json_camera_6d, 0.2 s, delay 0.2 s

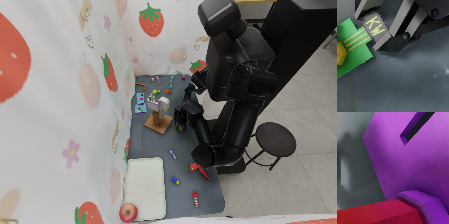R 99 56 1092, -18 96 21, 97 21 -14, 38. L 80 99 1039, 0 57 82, 68 60 -42, 48. Camera 956, 0 -56 -83
{"right": {"position": [0.099, 0.056, 1.092], "rotation": [0.179, -0.183, 0.967, 0.968, 0.209, -0.140], "gripper": 0.038}, "left": {"position": [0.080, 0.099, 1.039], "rotation": [0.729, -0.561, 0.393, 0.684, 0.598, -0.417], "gripper": 0.048}}

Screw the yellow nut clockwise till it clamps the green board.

{"right": {"position": [0.099, 0.056, 1.092], "rotation": [0.179, -0.184, 0.967, 0.968, 0.209, -0.140], "gripper": 0.000}, "left": {"position": [0.083, 0.096, 1.041], "rotation": [0.190, -0.812, 0.552, 0.982, 0.152, -0.115], "gripper": 0.048}}
